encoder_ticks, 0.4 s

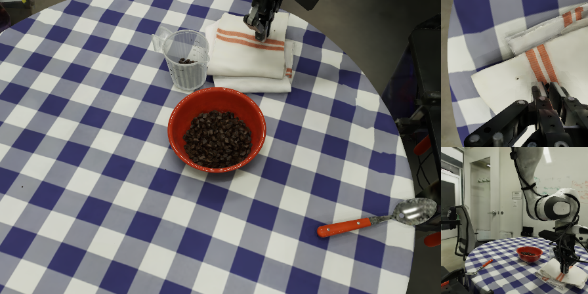R joints -18 31 -7 -123 6 154 -2, 504 -246 46, -1 -1 -100, 46 89 -1, 7. Camera 543 278 564, 4 -46 -89, -100 -8 0
1840,2398,1967,644,2113,3802,2031,7

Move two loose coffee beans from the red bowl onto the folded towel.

1836,2397,1969,650,2117,3803,2023,0
